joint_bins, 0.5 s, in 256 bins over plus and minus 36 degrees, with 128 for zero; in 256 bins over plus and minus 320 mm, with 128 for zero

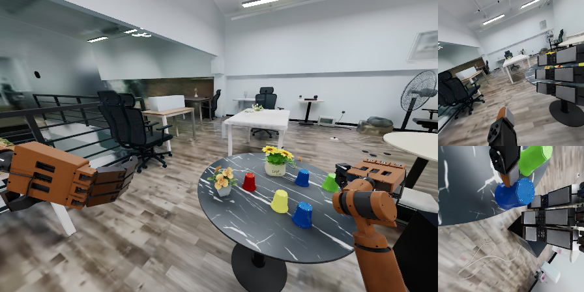R joints 134 -81 -94 -100 -59 74 25, 578 -578 87, 0 0 -100, 35 94 0, 40, tips -133 -52 132, -150 -107 129, -115 -126 128, -93 -152 115. L joints -136 -39 -102 100 -125 -112 -67, 492 404 242, 94 27 -19, 32 -90 29, 87, tips -133 50 136, -179 148 125, -153 175 125, -127 201 113. Torso joints 299. Base. Camera 75 0 515, 92 1 -38, 1 -100 -1

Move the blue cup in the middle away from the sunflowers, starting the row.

124 128 127 129 127 127 134 87 128 128 128 128 128 128 128 128 128 128 128 128 128 128 128 128 128 128 128 182 128 128 128 128 128 128 128 128 128 128 128 128 128 128 128 128
